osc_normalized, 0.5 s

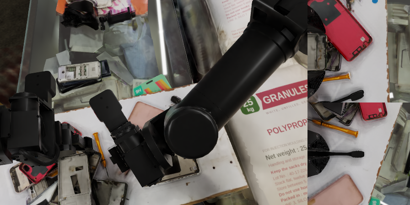R 341 3 17, 40 7 -91, 17 -98 0, 9. L 366 126 42, 7 -2 -100, -23 -97 0, 73. Camera 148 6 621, 41 -19 -89, -43 -90 0

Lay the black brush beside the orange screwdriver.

[0.002, 0.004, 0.003, 0.004, -0.004, 0.000, 0.39, 0.000, 0.000, 0.000, 0.000, 0.000, 0.000, -0.84]
